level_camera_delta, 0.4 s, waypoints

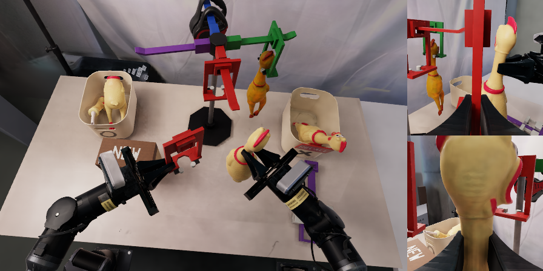R 123 523 218, -67 -8 74, 74 2 67, 19. L -69 510 179, 87 -3 49, 49 -4 -87, 8. Camera 902, 2 90 44, 100 -2 0

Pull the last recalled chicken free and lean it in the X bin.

R548484524498512505481 L536494507499506495492
